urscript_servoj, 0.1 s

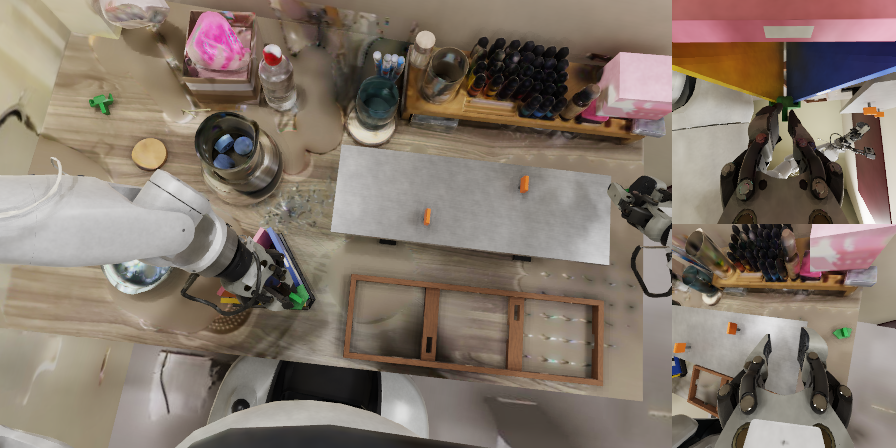R joints 2 -6 -17 -96 8 -6 21, 488 -392 182, 66 35 -67, 24 -94 -25, 38. L joints -29 -42 58 -120 -136 28 -4, 231 103 161, -24 -60 -77, 93 -37 0, 7. Camera 223 24 913, 17 3 -99, 18 -98 0
servoj([0.0319, -0.0982, -0.2932, -1.6754, 0.1463, -0.1117, 0.3635]) # right
rq_move(175) # right
servoj([-0.5075, -0.7269, 1.0041, -2.0978, -2.3669, 0.4969, -0.0732]) # left
rq_move(241) # left

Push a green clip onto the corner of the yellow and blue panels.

rq_move(172) # right
servoj([-0.5053, -0.7292, 1.0031, -2.0943, -2.3645, 0.4957, -0.0739]) # left
rq_move(255) # left
